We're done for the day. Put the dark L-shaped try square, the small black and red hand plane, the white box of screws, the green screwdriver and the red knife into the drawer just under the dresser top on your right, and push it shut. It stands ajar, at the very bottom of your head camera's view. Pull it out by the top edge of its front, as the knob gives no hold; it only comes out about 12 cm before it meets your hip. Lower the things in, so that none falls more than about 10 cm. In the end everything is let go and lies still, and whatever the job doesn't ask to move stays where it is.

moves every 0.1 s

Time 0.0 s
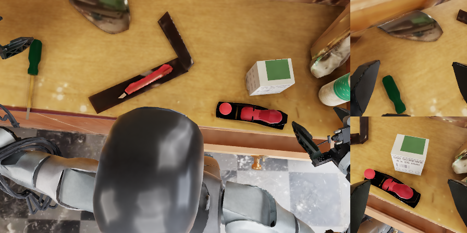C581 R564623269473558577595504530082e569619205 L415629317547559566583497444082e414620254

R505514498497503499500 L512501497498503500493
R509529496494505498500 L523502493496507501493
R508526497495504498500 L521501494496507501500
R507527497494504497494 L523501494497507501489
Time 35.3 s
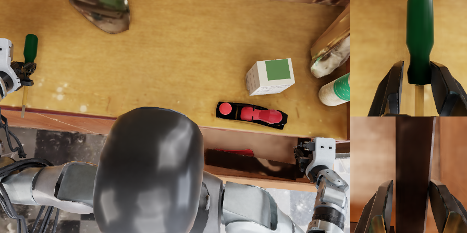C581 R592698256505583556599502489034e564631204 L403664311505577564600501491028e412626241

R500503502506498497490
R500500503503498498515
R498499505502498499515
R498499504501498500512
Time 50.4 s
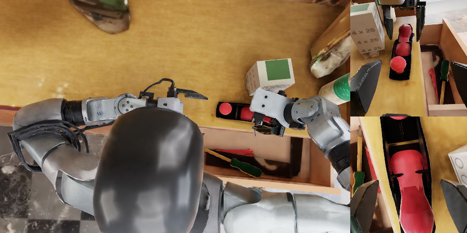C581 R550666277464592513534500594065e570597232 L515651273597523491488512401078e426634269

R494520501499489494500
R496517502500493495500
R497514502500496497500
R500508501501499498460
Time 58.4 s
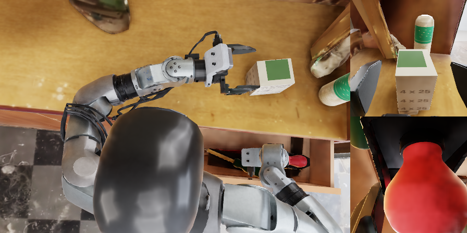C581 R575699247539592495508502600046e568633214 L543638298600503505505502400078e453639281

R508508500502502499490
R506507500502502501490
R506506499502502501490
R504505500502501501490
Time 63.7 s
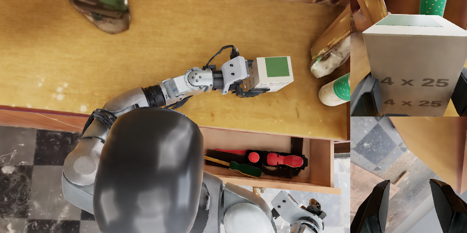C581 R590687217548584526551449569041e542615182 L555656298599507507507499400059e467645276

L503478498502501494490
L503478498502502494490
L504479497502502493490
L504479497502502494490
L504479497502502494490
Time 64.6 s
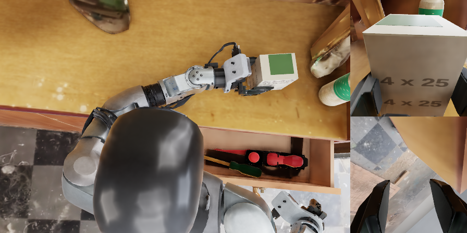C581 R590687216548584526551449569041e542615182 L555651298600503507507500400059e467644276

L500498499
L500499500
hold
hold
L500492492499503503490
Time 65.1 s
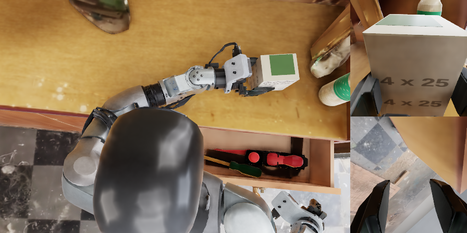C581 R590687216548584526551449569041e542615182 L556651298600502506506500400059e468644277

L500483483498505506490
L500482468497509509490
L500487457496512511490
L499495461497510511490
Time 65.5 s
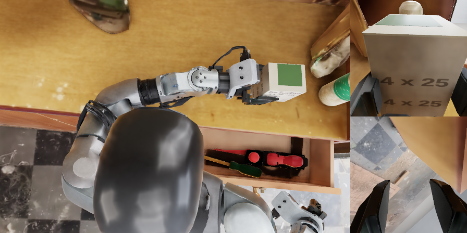C581 R590687216548584526551449569041e542615182 L555644288599512496496499400059e465639280

L495501462497508512490
L492504461497507513490
L490506458498507514490
L493505471498505509490
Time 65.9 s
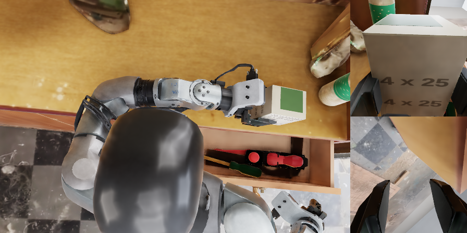C581 R590687216548584526551449569041e542615182 L553643274596525487488496401059e464636282

L492509474499504509490
L490513473500502511490
L487515463500504514490e506504497
L485522463500504516490e508506496
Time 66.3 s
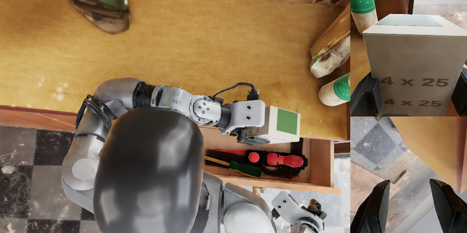C581 R590687216548584526551449569041e542615182 L550647264591537483484494401059e466636282

L484527469501503516490
L484529477501501515490
L484535480502500515490
L484540482502500516490
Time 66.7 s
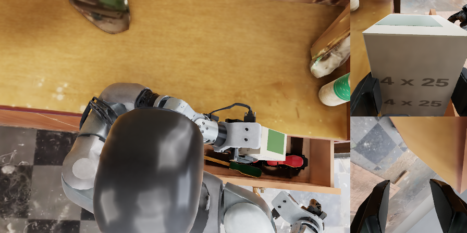C581 R590687216548584526551449569041e542615182 L545655255584552483484494401059e468638281

L484543486503500516490
L484545489503500517490
L484546492503499517490
L484545494503498516490
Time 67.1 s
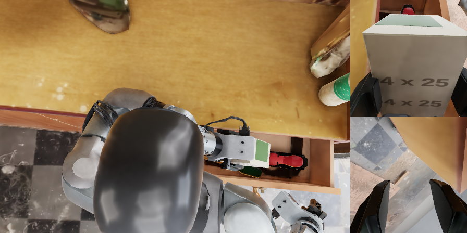C581 R590687216548584526551449569041e542615182 L540668252574566486485496401059e470641278

L484544497504498517490
L485540497504499517490
L487535498503499516490e508510490
L489526499502499511490e504509491
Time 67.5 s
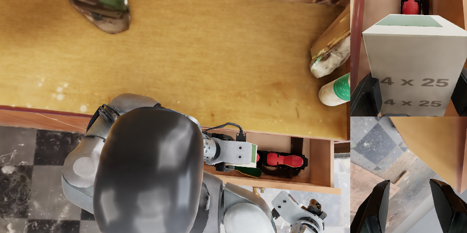C581 R590687216548584526551449569041e542615182 L536679251562578490488498401059e472643276

L490522500502499511490
L492519503503499510490
L491520501503500512490
L491518500502500511490
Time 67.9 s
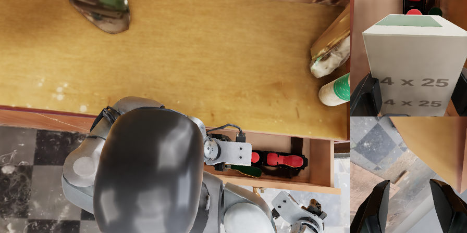C581 R590687216548584526551449569041e542615182 L535684252555584494490500401059e474643275

L492516500501500509490
L491514500501500507490
L492513500501501508490
L493512500501501508490
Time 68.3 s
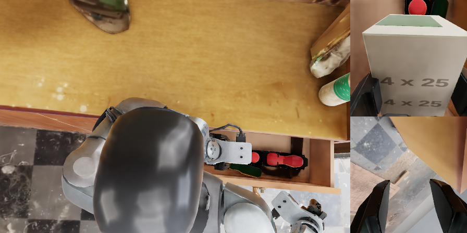C581 R590687216548584526551449569041e542615182 L534686253550586496491501400059e475643274

L492513501502500509490
L492511500501500508514
L493508499501501506513
L494507498500502504510
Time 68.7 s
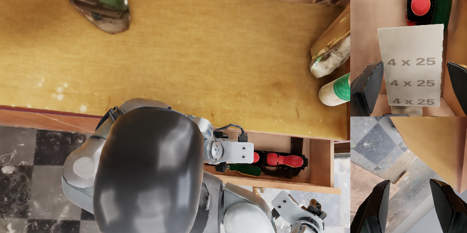C581 R590687216548584526551449569041e542615182 L534688253546589498492502400070e478642274

L492508498500501504500
L492508499500501504500
L492508500500501504500
L493507500500501504500
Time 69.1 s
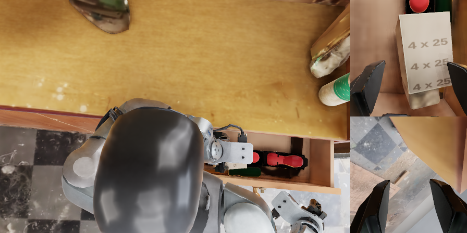C581 R590687216548584526551449569041e542615182 L533688253545589497491501400070e477643273

L495506500
L497504500
L499501499
hold
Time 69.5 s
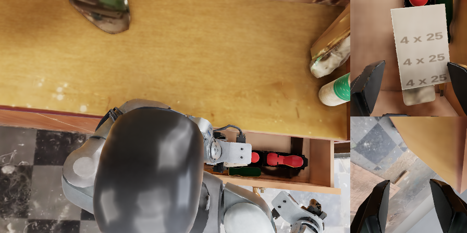C581 R590687216548584526551449569041e542615182 L532689253543590497490501400070e477643274

hold
L498491497499504496500
L497481494497508493500
L496467492495512489500
L496459493494514488500
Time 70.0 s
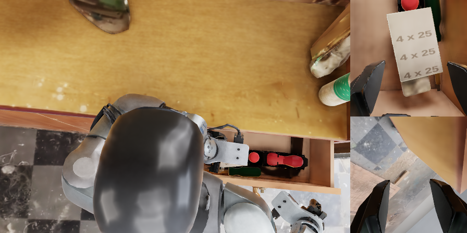C581 R590687216548584526551449569041e542615182 L530683252549587490481499402070e474641277

L495463494494512490500
R500500506 L494463498495510492500
R501500512 L492461504496508493500
R501500517 L491458509496508493500
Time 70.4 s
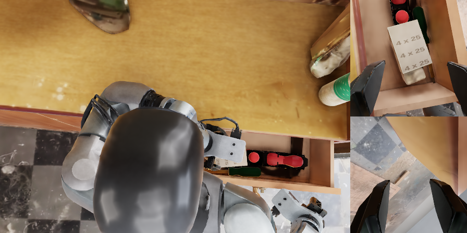C581 R590687218548584525552449569041e543616182 L528671253554581479470496405070e469635282

R500500513 L494469505497506494500
R501500522 L493471506498505496500
R502500533 L491470509499504497500
R501499531 L492476508499503497500
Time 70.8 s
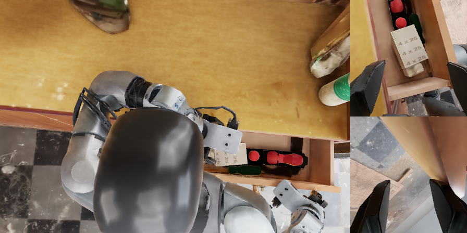C581 R591688221548585520555453569040e546620184 L525662256556579475465495407070e465630285

R500497541503495499500 L497486502
R501497546503496499500 L500494500
R501498538502497499500 L501496502
R501497539502497499500 L501497502
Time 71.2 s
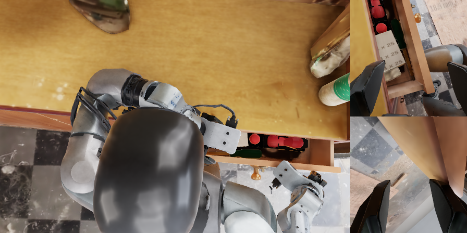C581 R592688236548585523553451569040e552627189 L524660256556578472462494408070e463628285

R501498541501497499500 L501497502
R502498533 L501498502e498492502
R502497536502497498500 L501498502e498492502
R502497539
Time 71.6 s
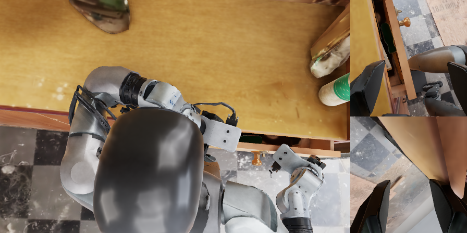C581 R593688246547585523554452569040e557632196 L524659257558577473463495407070e463627286

R503498535 L499501498
R502496533502497498500
R502496528501498498500
R502497526
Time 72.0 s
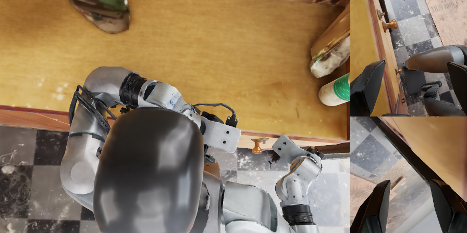C581 R592689251546586521555454570040e560635201 L524659256557577473463495407070e463627286

R500500500500500500500
R500500500500500500500 L500500500
R503491521507497497500
R503494514505498497500
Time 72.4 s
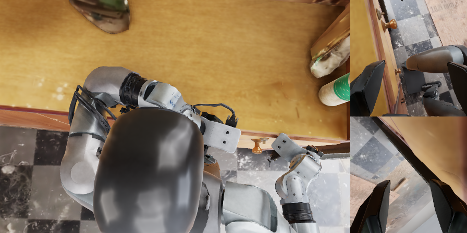C581 R592690251545587520556455570040e560635201 L524659256557577472463494407070e463627286

R502496503e500499499
R501496508502498498500
R501496508502498499500
R500496507
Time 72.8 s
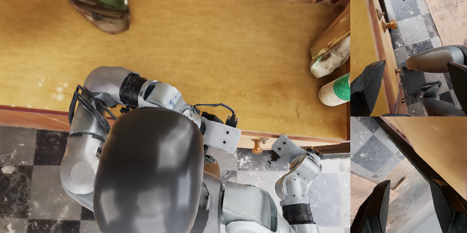C581 R592690250545587520556455570040e560635201 L524659256557577473463495407070e463627286

R500496507504494500500
R500496506507490501500
R499498504509486503500
R498499505510484505500
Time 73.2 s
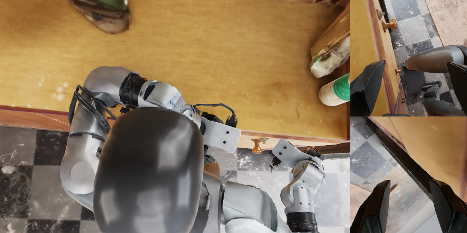C581 R592689251542586529549451572040e559632198 L524659256557577473463495407070e463627286

R498498505511483506500
R498498505512482506500
R499497505512482505500
R498498504512482505500
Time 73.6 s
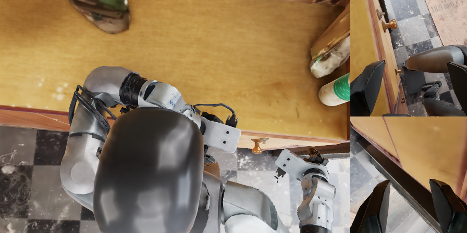C581 R592689252528582549534443575040e559626194 L524659256557577473463495407070e463627286

R498498502511482506500
R498499500511483506500
R499499500509486505500
R499499501507489505500
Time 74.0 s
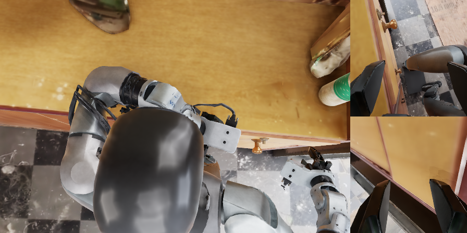C581 R592688253514577563523436573040e561624196 L524659256557577473463495407070e463627286

R499500504503493503500
R500501508501498502500
R501501512
R503501512
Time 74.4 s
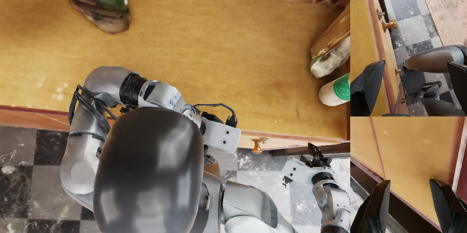C581 R591689256508576565520435573040e563625199 L524659256557577473463495407070e463627286

R503500513
R503499515
R503497518
R503496519
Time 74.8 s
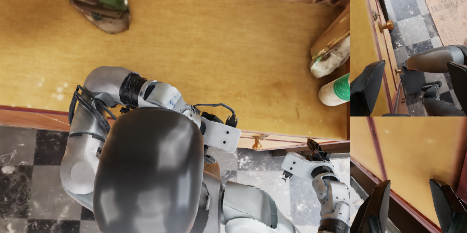C581 R592690258508577563521437575040e564626200 L524659256557577473463495407070e463627286

R502496513
R501494512504500500500
R500490500505500500500
R499487488505500500500
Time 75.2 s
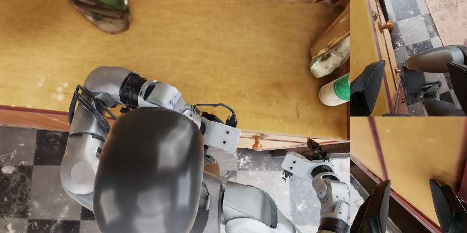C581 R592689258508577563521437575040e564625200 L524659256557577473463495407070e463627286

R498479479504499500500
R498475474
R498468481503500501500
R499463488504501501500
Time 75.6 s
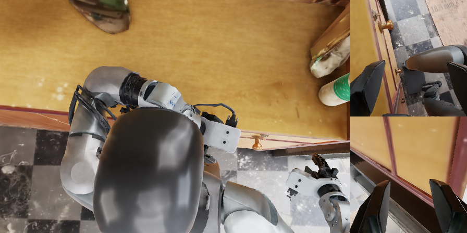C581 R591682247508577563520437575040e561618194 L524659256557577473463495407070e463627286

R500474497504501500500
R501486503504501500500
R502495503
R502498500
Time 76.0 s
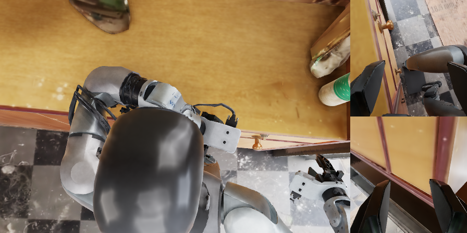C581 R590677247507576565519435574040e560614193 L524659256557577473463495407070e463627286

R502498500
R503498500
R503498500
hold
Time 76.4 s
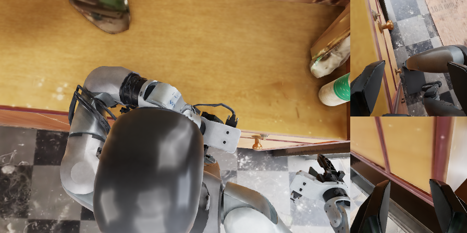C581 R591676248508575566520434573040e560614192 L524659256557577473463495407070e463627286

hold
hold
hold
hold
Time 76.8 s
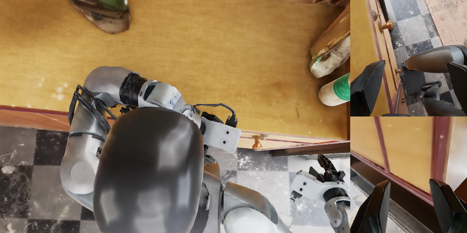C581 R591676248508575566520434572040e560614192 L524659256557577473463495407070e463627286

hold
hold
hold
hold
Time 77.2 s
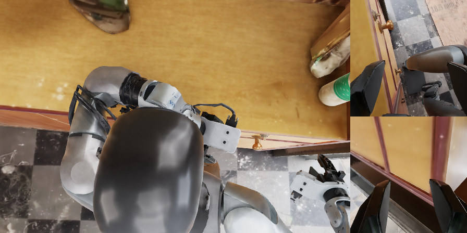C581 R591676248508575566520434572040e560614192 L524659256557577473463495407070e463627286

hold
hold
hold
hold
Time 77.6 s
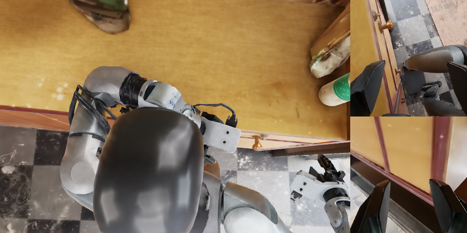C581 R591676248508575566520434572040e560614192 L524659256557577473463495407070e463627286

done
